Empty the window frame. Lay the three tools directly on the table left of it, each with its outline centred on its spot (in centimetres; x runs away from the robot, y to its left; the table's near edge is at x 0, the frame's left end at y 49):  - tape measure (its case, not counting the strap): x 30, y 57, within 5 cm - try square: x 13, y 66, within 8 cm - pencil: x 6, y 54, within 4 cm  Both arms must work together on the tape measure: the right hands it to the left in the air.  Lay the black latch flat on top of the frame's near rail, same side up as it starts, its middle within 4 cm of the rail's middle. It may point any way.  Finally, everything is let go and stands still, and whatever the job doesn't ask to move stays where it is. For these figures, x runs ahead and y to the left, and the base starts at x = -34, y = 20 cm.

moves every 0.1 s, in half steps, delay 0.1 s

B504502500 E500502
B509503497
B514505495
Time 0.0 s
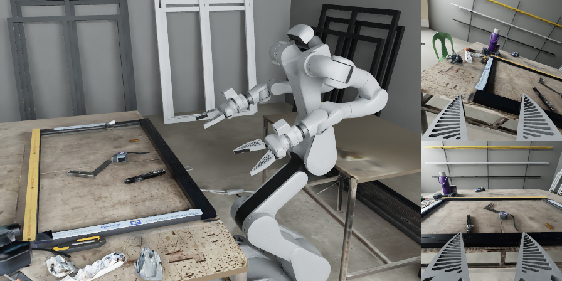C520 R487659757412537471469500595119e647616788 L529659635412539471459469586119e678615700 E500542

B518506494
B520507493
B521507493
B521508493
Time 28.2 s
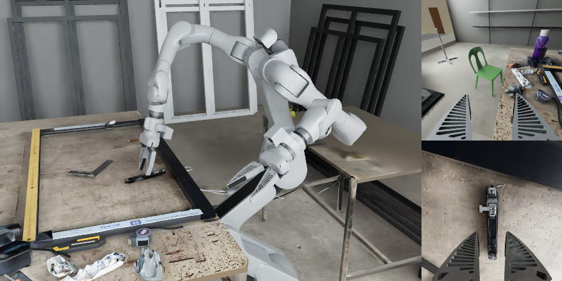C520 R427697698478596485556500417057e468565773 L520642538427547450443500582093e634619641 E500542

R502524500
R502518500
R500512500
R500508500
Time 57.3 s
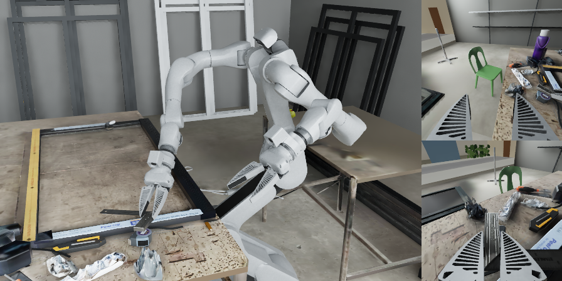C520 R454684576487557419402505519034e471599723 L520642538427547450444500583093e635619641 E500542

R732514464507436505490e531524455
R690514484507448505490e528520460
R649514497508460503490e524516470
R605510503506472503490e518512477
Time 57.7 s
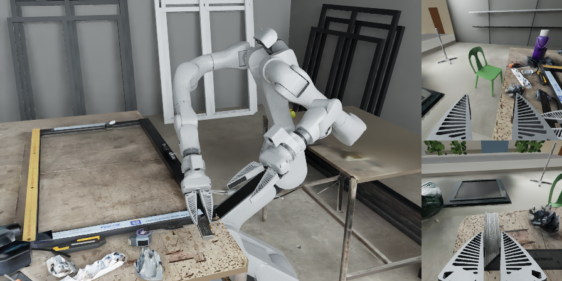C520 R497685568519560422403500477034e476603715 L520642538427547450444500583093e635619641 E500542

R560508503504484501490e510508488
R528506503502492500490e505506495
R510504502
R504504503
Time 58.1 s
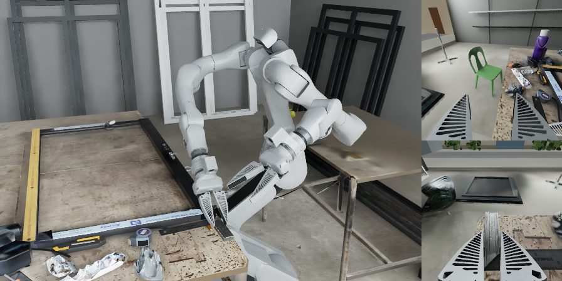C520 R508686569526562426406499466034e478604712 L520642538427547450444500583093e635619641 E500542

R504502503
R504502503
R504502501
R504502501
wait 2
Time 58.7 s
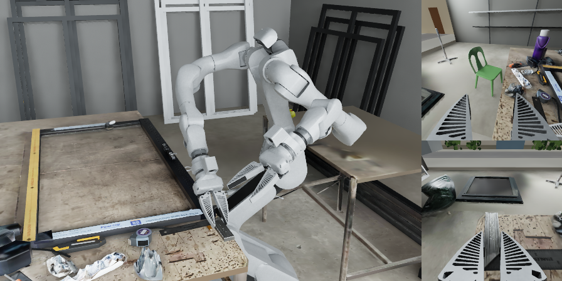C520 R508686569526562426406499466034e478605712 L520642538427547450444500583093e635619641 E500542

hold
R500526500
R500550500
R500560500
R503556496
R502544498e526548501
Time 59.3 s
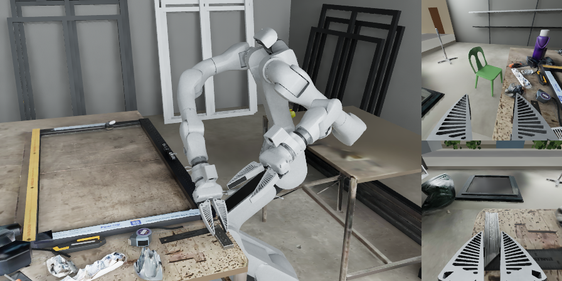C520 R508695569526562426406499466034e481610711 L520642538427547450444500583093e635619641 E500542

R504534499e524544504
R502524502500502498525
R499512504500502498525
R496502499500502500524
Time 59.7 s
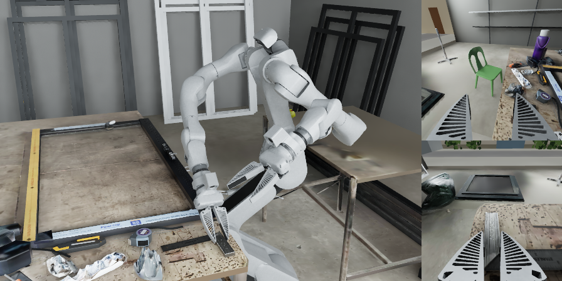C520 R509701569527562426406500466044e485616711 L520642538427547450444500583093e635619641 E500542

R496500499500500500506
hold
hold
hold
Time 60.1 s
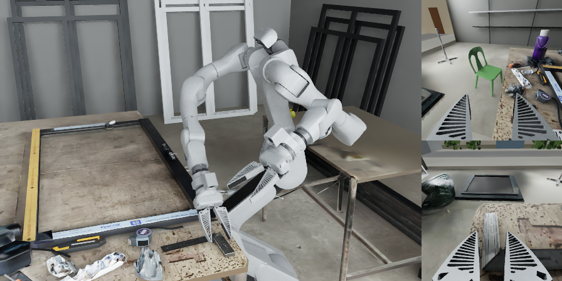C520 R508701569526562426406500466057e485616711 L520642538427547450444500583093e635619641 E500542

R500476500
R500452500
R496418501500500500513
R491398502500500502513
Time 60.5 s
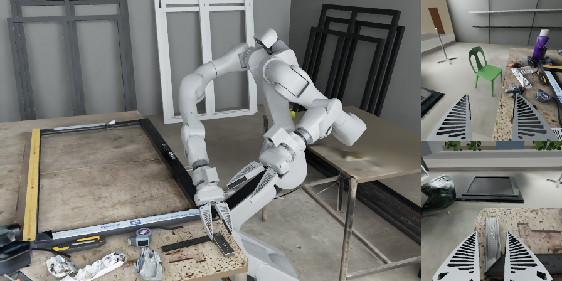C520 R509694568527561426406501466060e482612712 L520642538427547450444500583093e635619641 E500542

R503394507502500502508
R514400511
R521424510e482468509
R519448510e490484508
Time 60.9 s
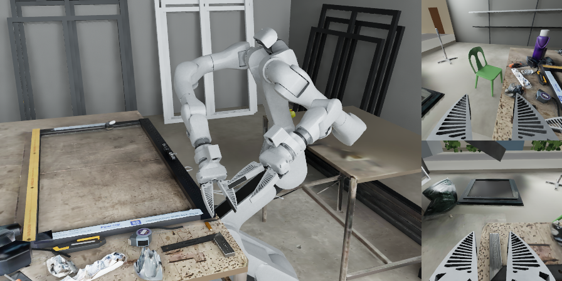C520 R512673569527561426406501466069e476602713 L520642538427547450444500583093e635619641 E500542

R510482510
R503496507
R497500504
hold
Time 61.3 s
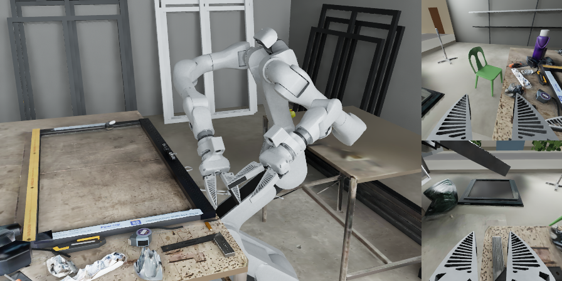C520 R514669570527562426406500466069e475600714 L520642538427547450444500583093e635619641 E500542

hold
hold
hold
hold
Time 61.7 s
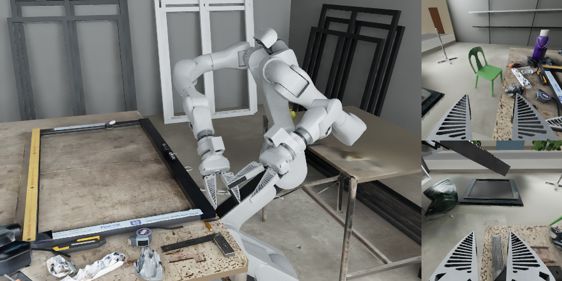C520 R514669570527562426406500466069e475600714 L520642538427547450444500583093e635619641 E500542

hold
hold
hold
hold
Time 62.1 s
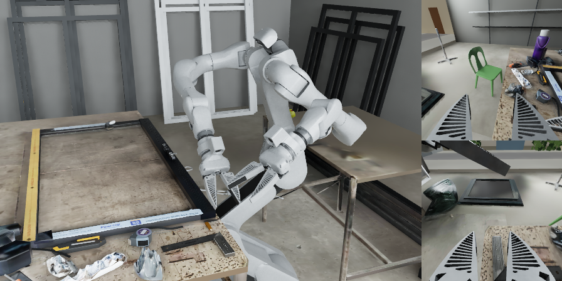C520 R514669570527562426406500466069e475600714 L520642538427547450444500583093e635619641 E500542

hold
hold
hold
hold
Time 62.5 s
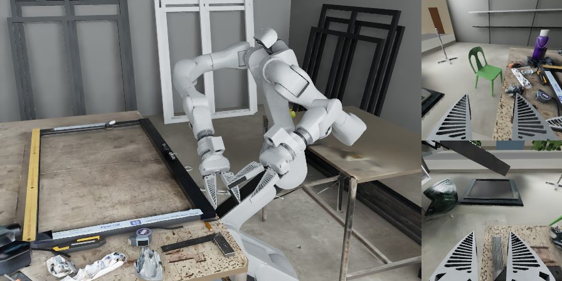C520 R514669570527562426406500466069e475600714 L520642538427547450444500583093e635619641 E500542

done
